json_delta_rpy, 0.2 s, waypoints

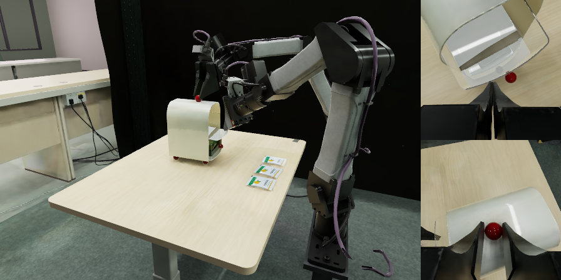R 464 35 240, 23 90 -37, 97 -25 0, 24. L 349 62 146, 79 -37 -48, -42 -91 0, 0. Camera 23 883 419, 40 -85 -34, -91 -42 0

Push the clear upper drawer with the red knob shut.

{"right": {"position": {"x": -0.9, "y": -1.7, "z": -4.8}, "rotation": {"roll": -1.1, "pitch": 1.0, "yaw": -0.1}, "grip": 0.16}, "left": {"position": {"x": 17.9, "y": -3.2, "z": -6.3}, "rotation": {"roll": 0.4, "pitch": 0.4, "yaw": -2.0}}}
